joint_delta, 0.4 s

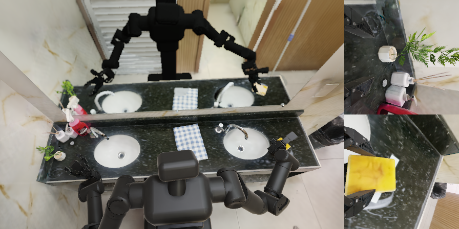R joints 15 -39 -46 -90 -80 56 -49, 306 -735 32, 31 -52 -79, -86 -51 0, 77. L joints 37 26 29 -108 50 3 39, 277 686 54, 51 80 -31, 84 -54 0, 88. Camera -95 13 1272, 49 -1 -87, -5 -100 -1

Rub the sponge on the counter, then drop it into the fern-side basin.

R709548408254538586715489
